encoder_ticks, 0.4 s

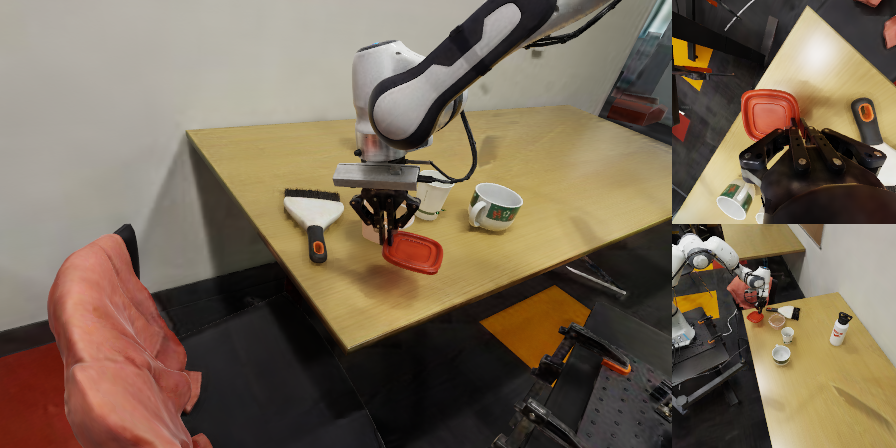R joints -10 37 6 -109 -14 131 74, 550 -62 93, -26 -9 -96, 90 34 -28, 11. Camera 257 552 544, 47 -69 -55, -75 -64 16
1934,2472,2114,809,1884,3534,2885,11

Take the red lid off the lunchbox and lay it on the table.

1945,2551,2100,819,1869,3605,2902,0
